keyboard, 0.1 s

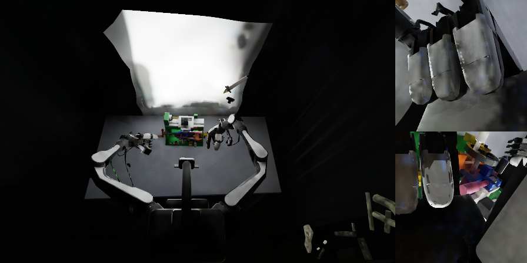R 123 1168 570, -60 21 -77, 35 -80 -49, 89, tips 34 133 70, 39 17 79, 26 76 4, 40 74 -8, 53 73 -26. L -248 1211 661, 71 2 70, -31 91 28, 18, tips 37 -95 69, 36 -51 71, 20 -73 12, 33 -72 -2, 47 -71 -16. Camera 1301, 2 86 51, 100 -2 0

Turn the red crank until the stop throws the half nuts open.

R> z5 L> a3 f2 w1 i3 e3 j2 z11 thumb 0 -2 0
